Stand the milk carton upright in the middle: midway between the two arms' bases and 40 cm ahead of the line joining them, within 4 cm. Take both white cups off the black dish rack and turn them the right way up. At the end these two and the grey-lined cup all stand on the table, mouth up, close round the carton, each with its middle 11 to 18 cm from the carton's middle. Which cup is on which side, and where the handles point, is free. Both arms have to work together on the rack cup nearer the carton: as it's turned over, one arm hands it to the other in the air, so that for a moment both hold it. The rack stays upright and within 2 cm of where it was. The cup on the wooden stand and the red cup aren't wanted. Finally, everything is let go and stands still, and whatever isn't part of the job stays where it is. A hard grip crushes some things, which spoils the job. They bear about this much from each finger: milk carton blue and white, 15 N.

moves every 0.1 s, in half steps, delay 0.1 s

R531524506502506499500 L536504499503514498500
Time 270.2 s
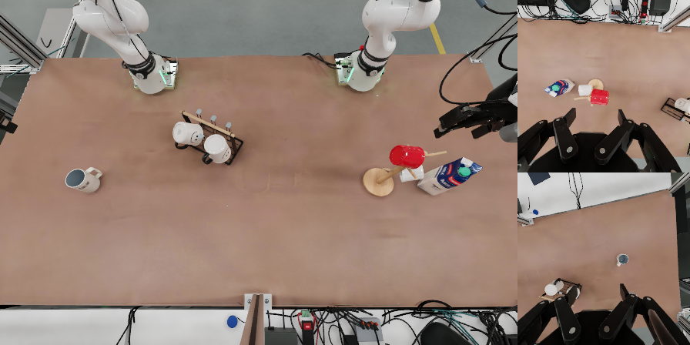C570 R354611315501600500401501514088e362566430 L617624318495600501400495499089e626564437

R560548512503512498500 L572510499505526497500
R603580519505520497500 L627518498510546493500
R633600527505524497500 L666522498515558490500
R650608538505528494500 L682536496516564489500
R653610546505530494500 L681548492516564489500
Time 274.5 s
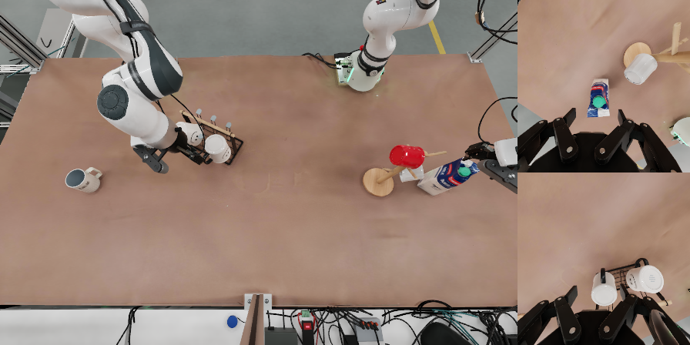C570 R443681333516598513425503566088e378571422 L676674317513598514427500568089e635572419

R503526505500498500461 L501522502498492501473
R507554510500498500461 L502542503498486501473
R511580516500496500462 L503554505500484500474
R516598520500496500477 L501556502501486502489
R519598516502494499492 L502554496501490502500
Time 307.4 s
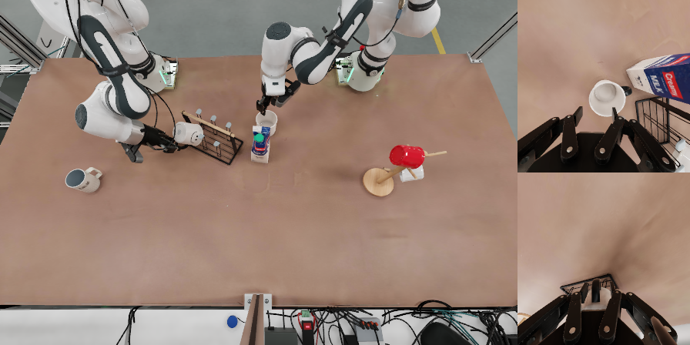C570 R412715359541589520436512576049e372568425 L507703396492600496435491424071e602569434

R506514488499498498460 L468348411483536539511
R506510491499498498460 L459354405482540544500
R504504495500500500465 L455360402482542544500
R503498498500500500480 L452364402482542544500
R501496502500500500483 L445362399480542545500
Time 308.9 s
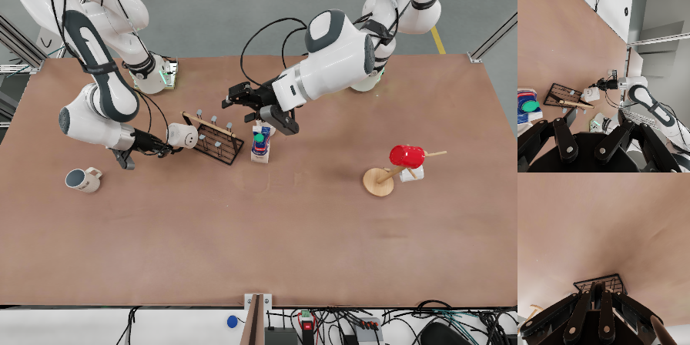C570 R411705349544588518435517574017e370568427 L479634342418556505443418497088e608570427

R467370515506502505490 L451454444494522533500
R473360524505502507490 L464462469497514524500
R478368528505504507490 L478466489500508517500
R477380530505504507490 L484468499500506514500
R473418528506504508490 L488468501501504512500
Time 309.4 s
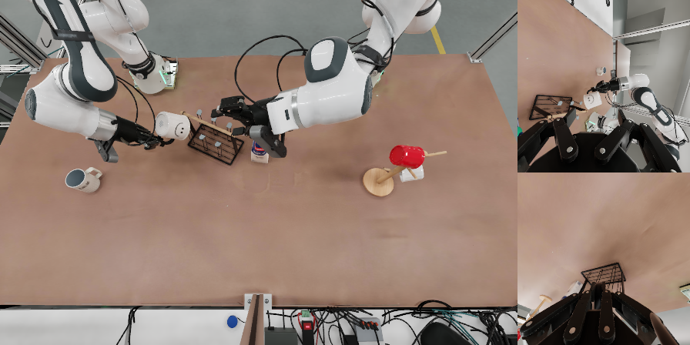C570 R410684348545588518435518574017e366564437 L473631333413547512453412506088e605576415

R469452526506502508490 L491472501501504512500
R469478522506502508490 L494478499500502510500
R468490520507502510490 L499488496500502507500
R468494520507504510490 L501498497
R469492519507504510490 L501502497
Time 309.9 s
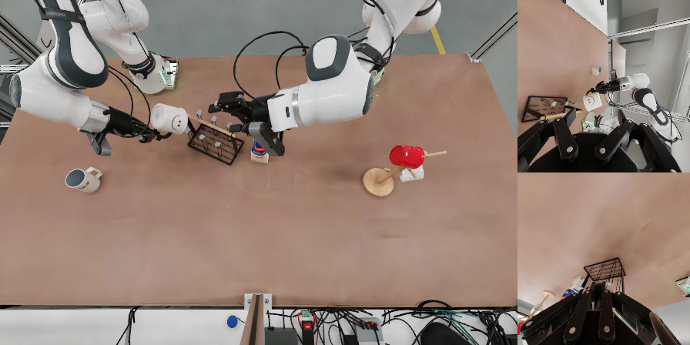C570 R410677349545588518435518574017e365563443 L472627333411543513458410507088e605576415

R474490515505502507490
R484488511
R491490508
R498494504
hold
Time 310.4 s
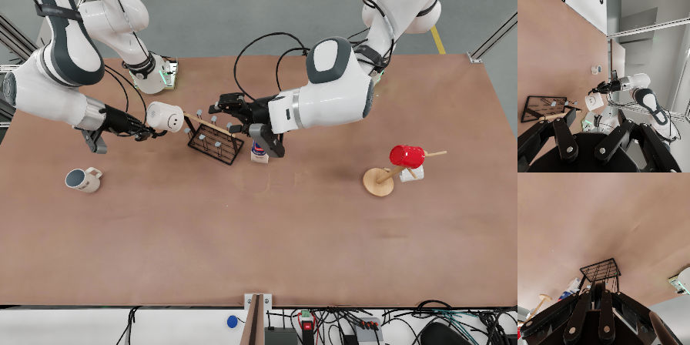C570 R406676350542589520436514575017e364563444 L472627333410542514458409506088e606577414

R502504503
R502506503
R501506502
hold
hold
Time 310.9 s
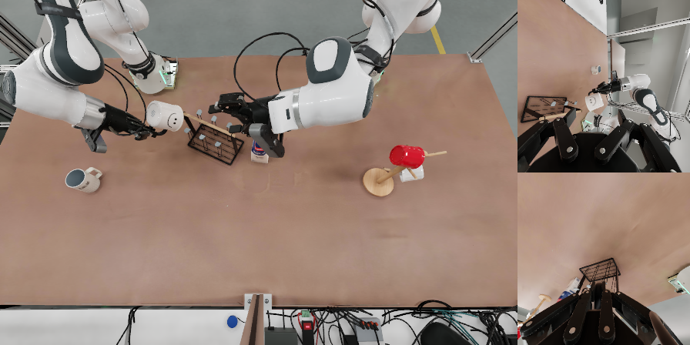C570 R406676351542589520436514575017e364563445 L472627333410542514459409506088e606577414

hold
hold
hold
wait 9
R505492497488498496490
R510482493474496491490
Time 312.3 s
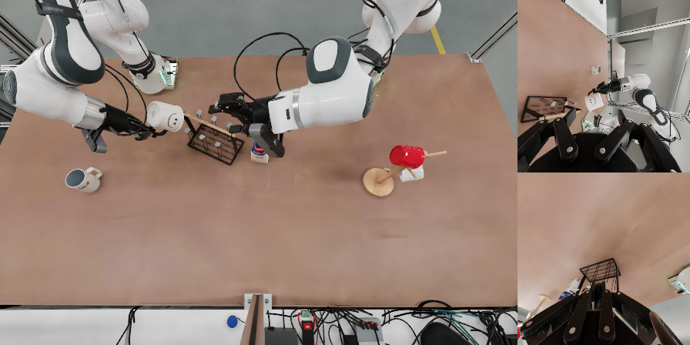C570 R406676351542589519436514575017e364563446 L472627333410542514459409506088e606577414

R519466492457492483490
R527450496447492476490
R530440498439490471490
R528436502435490472490
R527436503434490470490
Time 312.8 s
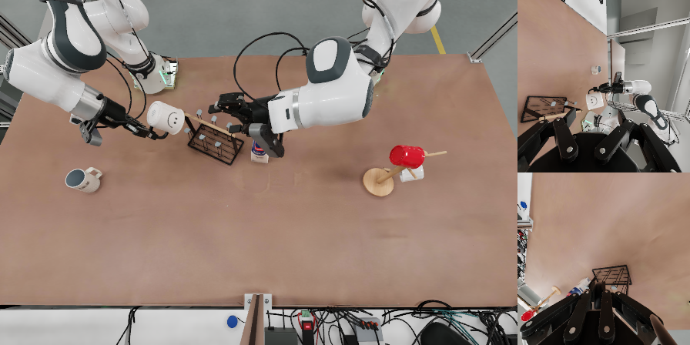C570 R410671346549587497434540563017e361563455 L471627333410542514459409506088e606577414

R526438502435490472490
R524440500435490472490
R523440499435490472490
R524438496435488472490
R523438494435488472490
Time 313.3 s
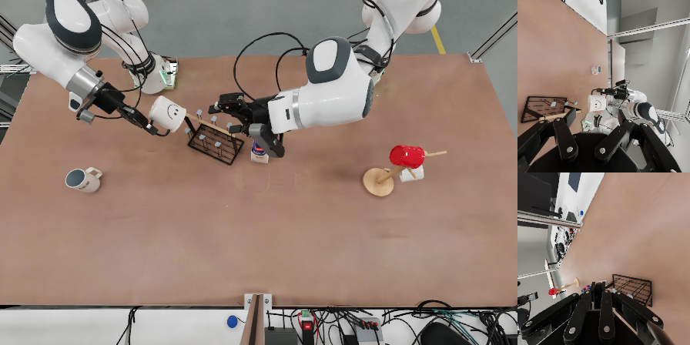C570 R415661344564569467439572533017e353564469 L472627333410542514458409506088e606577414

R523434491435488472490
R524432489433490473490
R524430486433490473490
R524428486433490473490
R524424486434490470490
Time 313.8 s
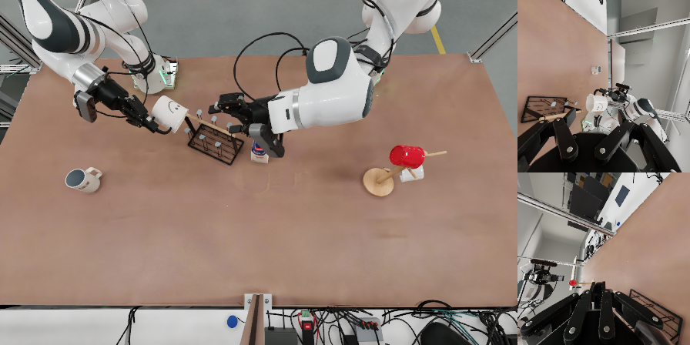C570 R420653342576541449450587494017e345566471 L471627333410542514458409506088e606577414

R522422482431490470490
R520424479431492470490
R518430473432492472490
R515436465433494473490
R514442461433496473490
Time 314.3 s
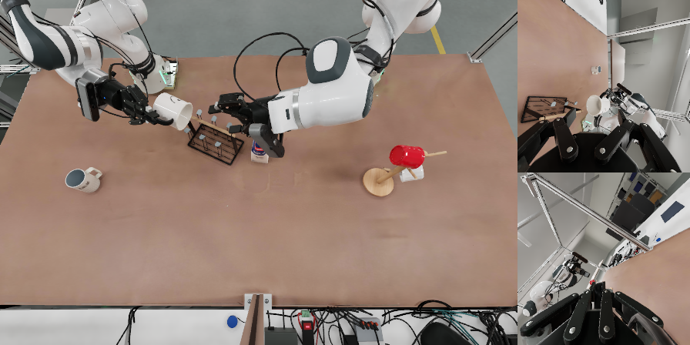C570 R425640342586503448469583453017e344566467 L471627333410542514458409506088e606577414

R514446457434496475490
R514450454434496475490
R517450447433496476490
R520452445433496476490
R523458445434496478490
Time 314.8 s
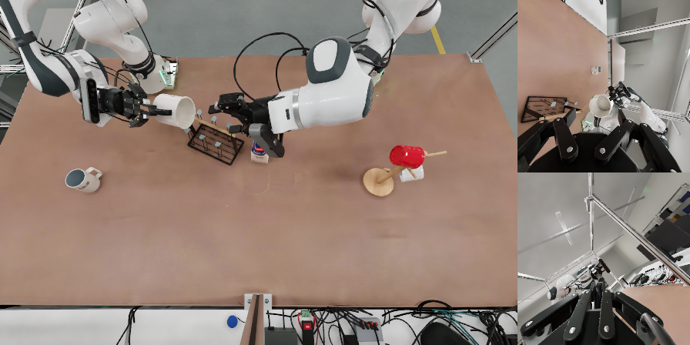C570 R428628341586467461487559421017e354564449 L471627333410542514458409506088e606577414

R525460449435494479490
R522468454444496482490
R518474456454496486490
R511482463469500490490
R505486472481502494490
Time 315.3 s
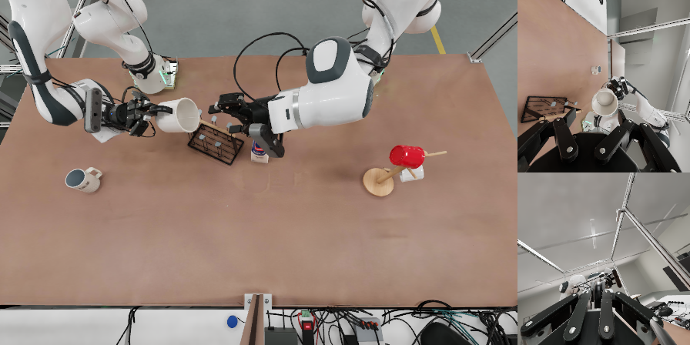C570 R432622337582447481497530405017e369568426 L471627333410542514458409506088e606577414

R500486478489504495490
R496484483492506496490
R494484485494506495490
R494484485494506495490
R496488488495504496490
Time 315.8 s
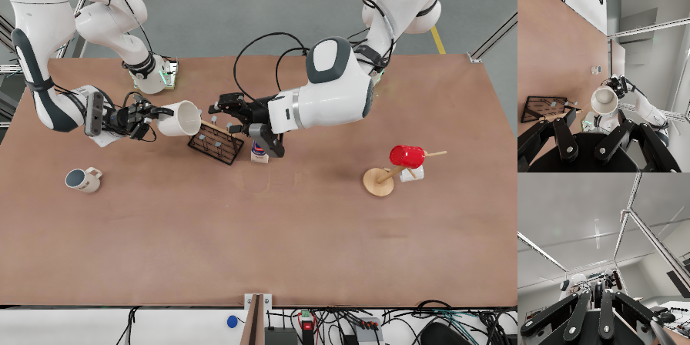C570 R433621336582445483497525403017e372570422 L471627333410542514458409506088e606577414

R499494491
R501500494
R499504496
R501506497
R499506498
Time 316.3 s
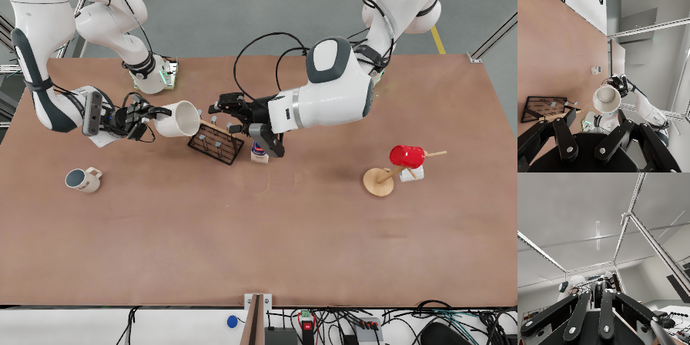C570 R433620334581443483496523403017e372570422 L472627333410542513458409506088e606577414

hold
hold
hold
R497496499
R497498499
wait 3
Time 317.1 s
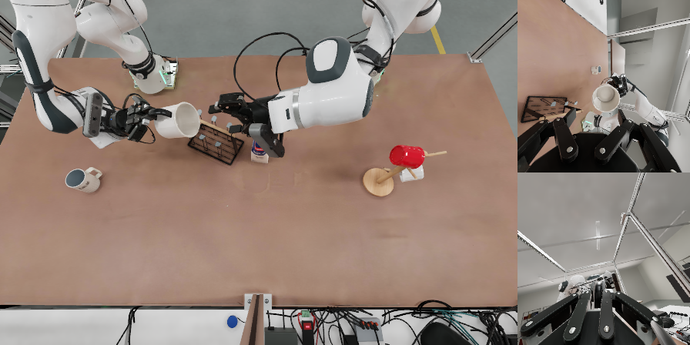C570 R433620334581444483496523403017e373570421 L472627333410542513458409506088e606577414

hold
hold
L476522504500500500460
L452544508501502502460
L429564513501502502460
L410578511501502504472
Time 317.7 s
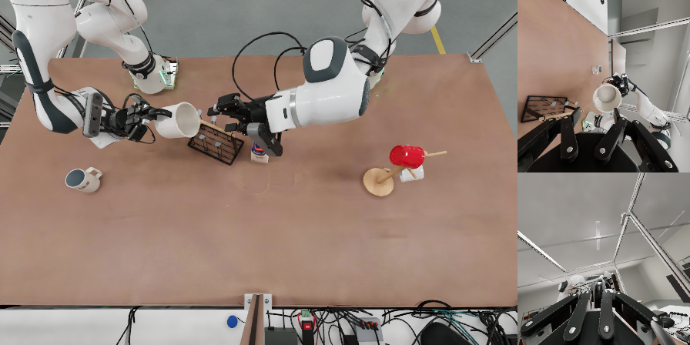C570 R433620334581444483496523403017e373570421 L470630335411543513457410506065e604577414

L410572504502504506488
L416556495500504507500
L425536486498504508500
L431522482498502508500
L435518484496502508500
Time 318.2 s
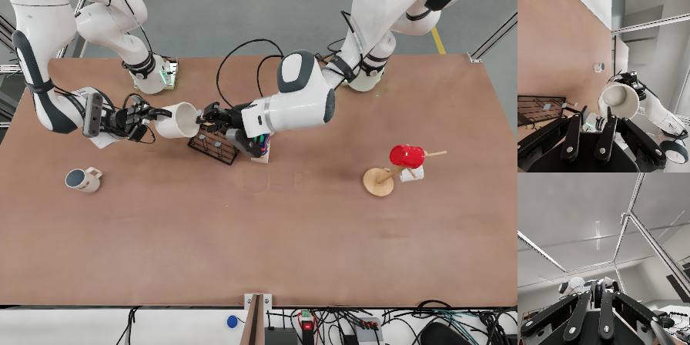C570 R433620334581444483496523403017e373570421 L457642339411543514457410504045e598583410

L437518485497502507500
L451514485496504505500
L464512483496504505500
L476508480
L484506477
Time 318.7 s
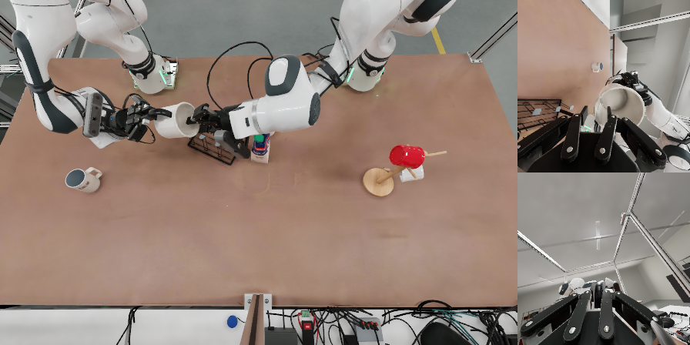C570 R433620334581444483496523403017e373570421 L450644340410542515458409505045e594587407

L486504480
L488504482
L487504485498502504460
L488502489499502503460
L491500497499502503460
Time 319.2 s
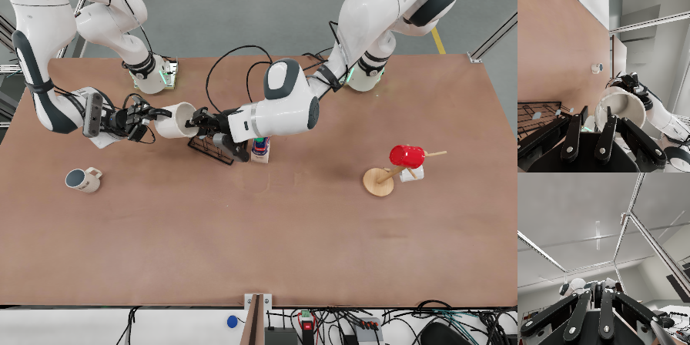C570 R433620334581444483496523403017e373570421 L449644337410542514459409506036e593589406

L496498501499502503471
L499496503500500500486
L503496505502500499491
L503498505502500499491
L503498505502500499491
L503498505
L503498505
L503498505
L503498505
L503498505
L503498505
L503498505
L505498504
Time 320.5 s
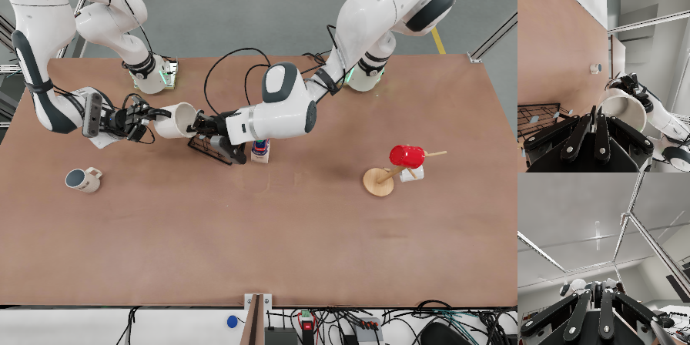C570 R432620334581443483496523403017e372570421 L448644337410541515460409507009e592590404

L505498504
L505500504
L505500504
L504500502
hold
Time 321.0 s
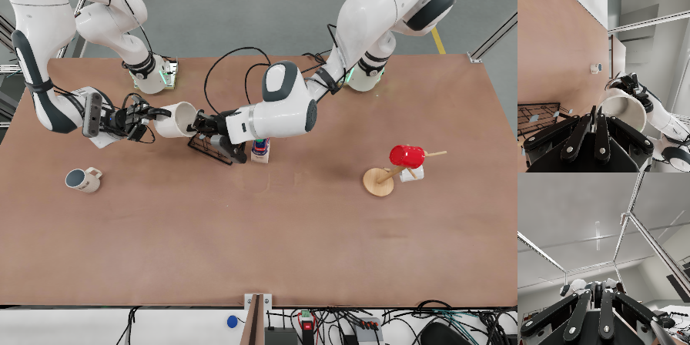C570 R433620334581443483497524403017e372570422 L448644337410541515460409506009e592590405

hold
hold
hold
R500500500500500500533
R500500500500500500533
R500500500500500500533
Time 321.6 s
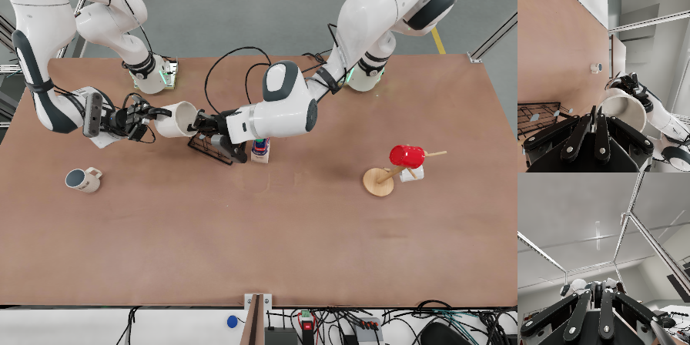C570 R433620334581443483497524403021e372570422 L448644337410541515459409506009e593590405

R500500500500500500524
R499502498500502500512 L499498496
R496502498 L499498496
R496502498 L499498496
R496502498 L499498496
R496502498 L499498496
R496502498
R496502498
R496500498
R498500497
hold
R471520503
R441540509
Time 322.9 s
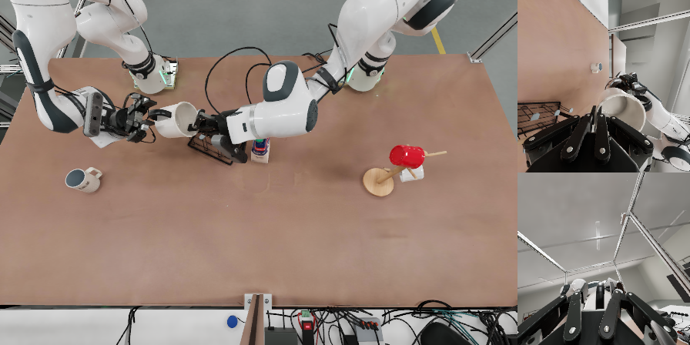C570 R433620335581443483496524403049e372570421 L449644337410541515459409506009e593590405

R411562515502500503539 L529518485499498491491
R390580517505500504539 L560536474499496481491
R381588507517504515539 L603562459499492467491
R382590498528508527527 L635578453501490456491
R387580491538512534515 L654584455502490450491
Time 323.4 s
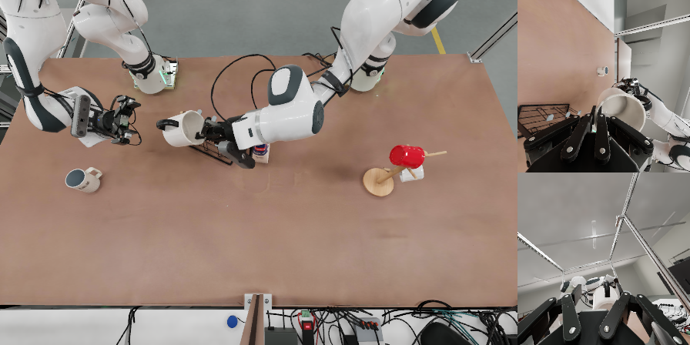C570 R416631336583448477491528404080e369571419 L456650331414549512451413507009e594589405

R391568485546514539500 L661586459503490447491
R393550486552514540500 L663586461504490449491
R393538489552516540500 L659588463505490448491
R391530490550518538500 L656588466505490448491
R391530490550518538500 L652590463504488449491
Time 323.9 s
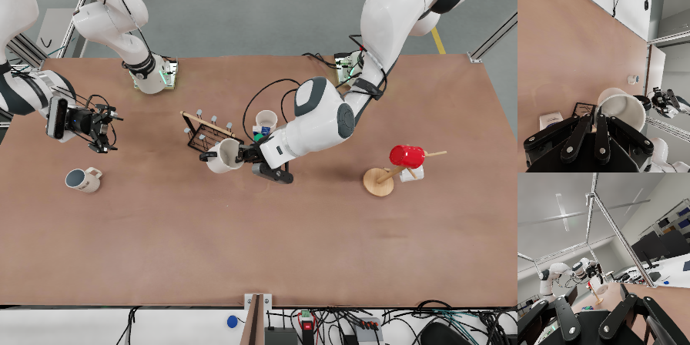C570 R394648332589484457469548418088e358566431 L485666319433574506426433503009e599584407

R392534492550518538500 L650590467503488447491
R393540489550518538500 L648590476503488447491
R395544485549520539500 L648592503503488447491
R395546482550518541500 L646592528503488447491
R396548477551518543500 L636590571502490450491
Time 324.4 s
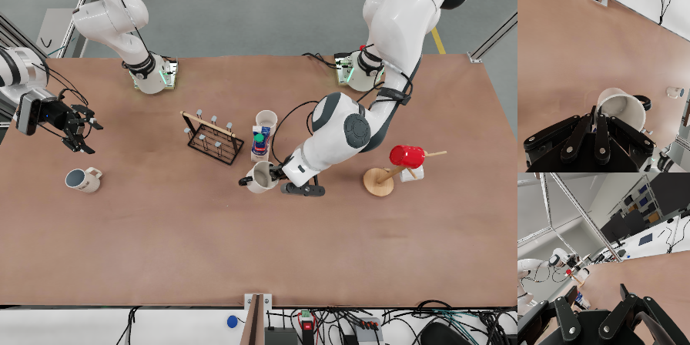C570 R372658331581523446444559441088e348564452 L514683311461592501408461497009e600583408

R393548472552518544500 L629584606502490453491
R391550468552520544500 L617574635501490458491
R391552468552520544500 L610568653500490461491
R391556468552520544500 L595566641500492468491
R388564468555520545500 L583568625499494474491
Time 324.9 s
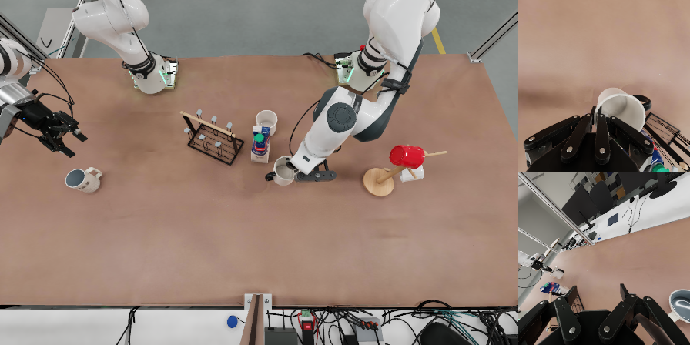C570 R352667329562560449422553467088e349564455 L536700327488599501401488491009e600578415

R384572466556522546500 L561572585498496482491
R383578464557522548500 L541574552498498489491
R382582462557522548500 L524552527498498494491
R380582463559524547500 L515532511
R377584463559524547500 L507516503
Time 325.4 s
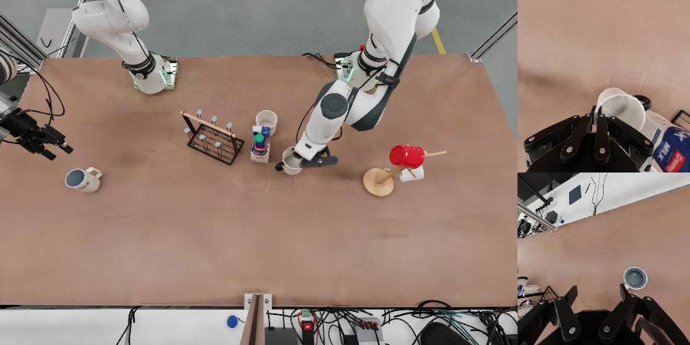C570 R331677327535587466406534492088e353564444 L544711341496600501401496489009e601575420

R376584464557524548500 L503510498
R387594466555522545500 L502508499
R399602473552520540500 L502508499
R426610478541516528500 L500508500
R450612484530510518500 L500508500
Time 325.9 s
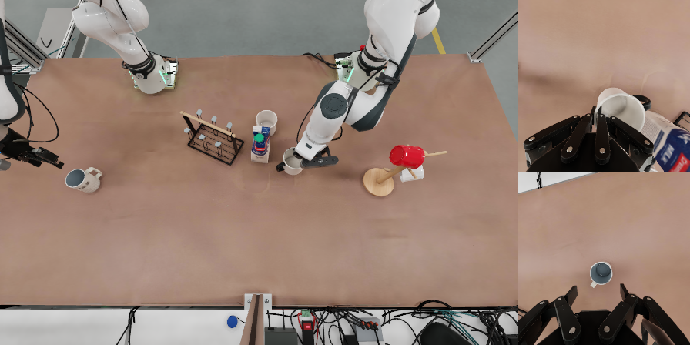C570 R312690322507599489401508511088e358569424 L545712341496600500401497489008e601575420

R470584492522506511500 L500508500
R483554492515506507500 L502506499
R492526488509506503500 L501502497
R496512488506506501500
R498510489506506501500
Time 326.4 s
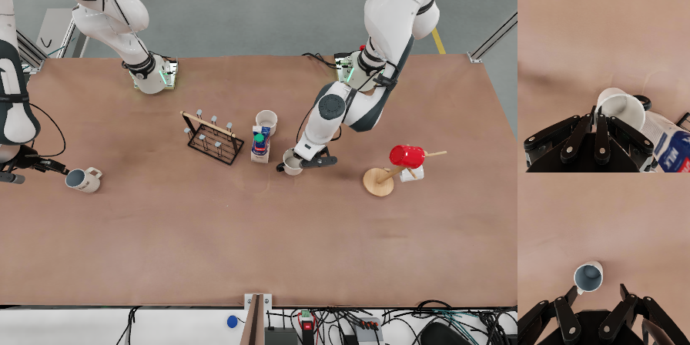C570 R307701322500600498401500512088e360574412 L545713341497600500401497489008e600575419

R500512493506506501500
R502514496506504501500
R500514500506502501500
R498512501
R496506501
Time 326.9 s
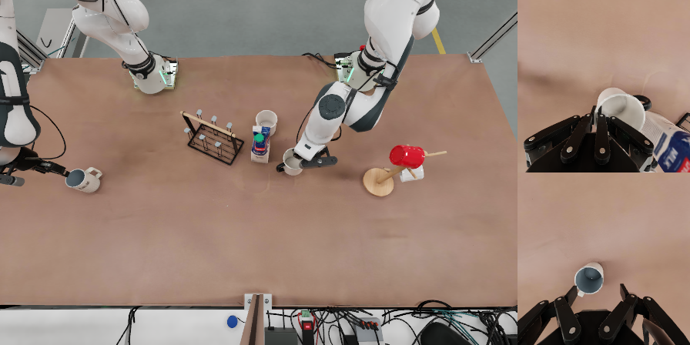C570 R307702321500600499401500515088e360575411 L545713341497600500401497489008e600575419

hold
R498496501
R499494503
R502496503
R502496503
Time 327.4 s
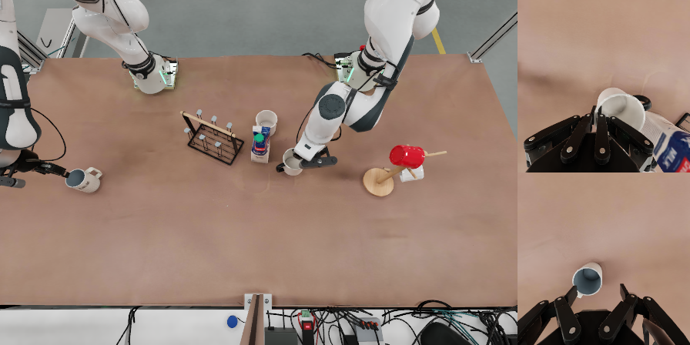C570 R306702321499600500401499515088e360576409 L545713341497600500401497489008e600575419

R502496503
R502496503
R504496502
R504496502
R504496502
R504496502
R502496503
R503498505
R503500505
R503502505
R502502503
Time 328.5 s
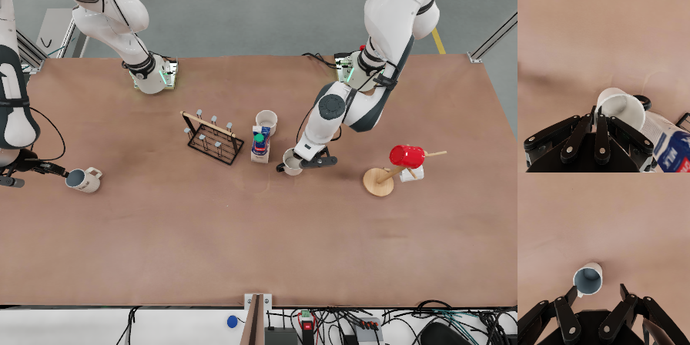C570 R306702321500600500401500515088e360576410 L545713341497600500401497489008e600575419

hold
hold
hold
hold
R497526499500500500460 L500512500
R493552500500500500460 L500526500499500503491
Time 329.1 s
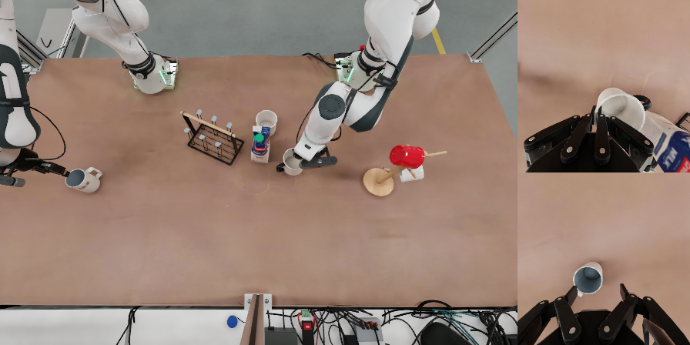C570 R307702321500600500401500515088e360576410 L545713341497600500401497489008e600576419

R492570498500500500460 L500538500499500506491
R488582494498500501467 L499550498497500507491
R487588487498500501482 L499542498497500507491
R487588485497500499492 L498530501499502506491
R488566482 L498518501499502506531
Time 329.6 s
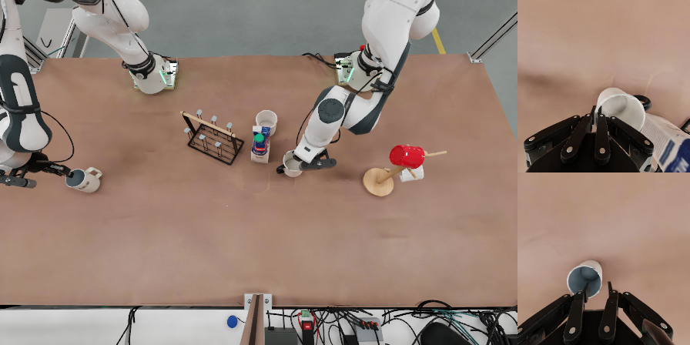C570 R307711323499600502401499516040e360578407 L545718341497600500401497488008e599577417

R488546482 L496508501499502506531
R486526480496496498500 L496504501497500507531
R490514478493496497500 L496504501499500506521
R490512478493496497500 L498506504499500506509
R490512478493496497500 L502506506
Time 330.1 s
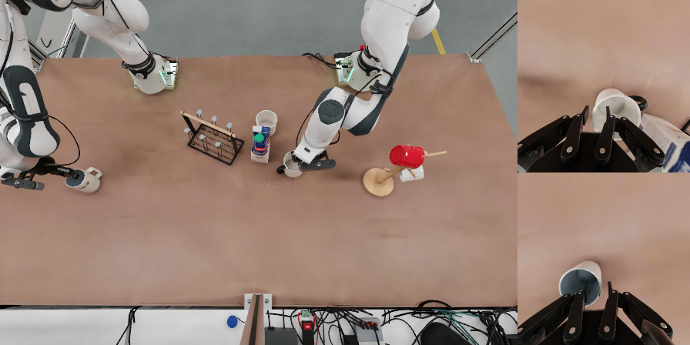C570 R307716324499600502401498516040e360581403 L545719340496600499401496489040e599578417

R490514482 L502506506
R491514487 L502502506
R493512490
R498506494
hold
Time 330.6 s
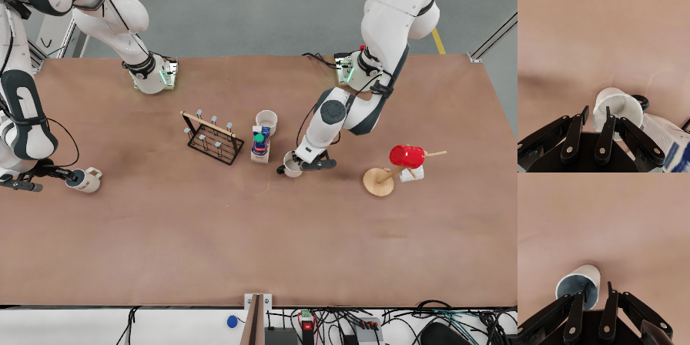C570 R305718321500600500401500515040e359582402 L545720341494600499401494489040e599578416

R502498499
R503496501
R502496503
R502496503500502500460 L500460500
R502496503500502500460 L500424500
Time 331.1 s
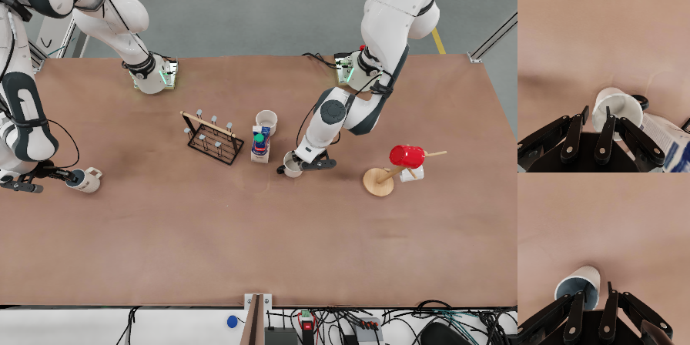C570 R305719321499600500401499514040e359583401 L545720341494600499401494489040e600577417

R502496503500502500460 L512384499502500499540
R502496503500502500475 L524358500503500498540
R502496503500502500490 L555342496502500499540
R503494508502502499493 L584340491501500497536
R503464508502502499493 L594364491501500497523
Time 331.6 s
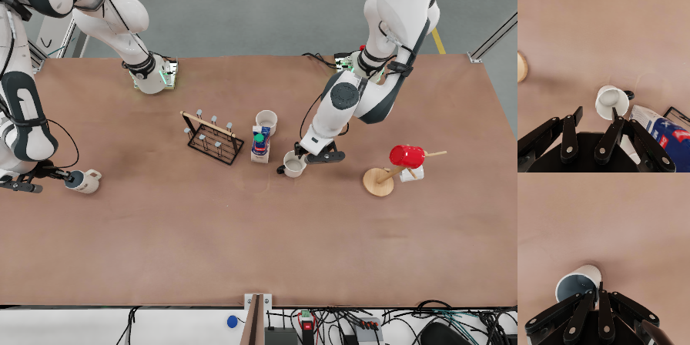C570 R305718320499600500401500514007e359582401 L547699340493600499401493489071e606571425

R503434508502502499493 L591392495502500496511
R503410508 L564438502
R502396511 L538476506
R503418515 L518500505
R504446517 L511510505
